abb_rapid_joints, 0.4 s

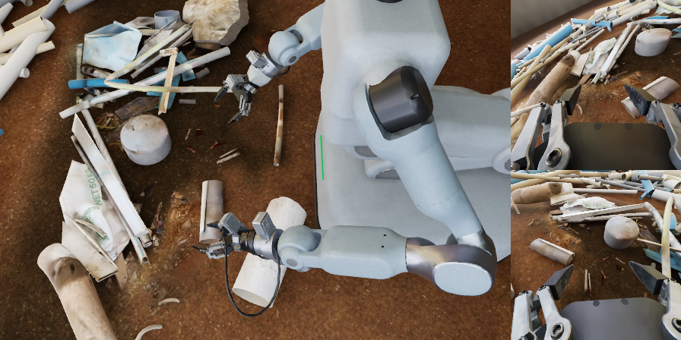R joints -94 51 16 116 20 -24 -1, 356 -176 212, 67 33 -66, 48 -87 6, 101. L joints 103 -55 -30 -108 -9 1 4, 381 264 230, 85 -25 -47, -40 -88 -26, 79. Camera 226 683 1304, 1 -51 -86, -100 -2 0
T_ROB_R: MoveAbsJ [-94.0,50.6,16.5,116.3,19.9,-24.2,-1.1], vmax, fine, tool0;
T_ROB_R: g_MoveTo 101.4;
T_ROB_L: MoveAbsJ [102.8,-55.1,-29.7,-108.3,-9.0,1.1,4.0], vmax, fine, tool0;
T_ROB_L: g_MoveTo 78.6;

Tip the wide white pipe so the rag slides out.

T_ROB_R: MoveAbsJ [-91.2,42.3,10.2,115.6,14.5,-23.7,-10.1], vmax, fine, tool0;
T_ROB_L: MoveAbsJ [108.1,-48.3,-33.5,-98.2,-0.5,-20.3,5.2], vmax, fine, tool0;
T_ROB_L: g_MoveTo 53.9;
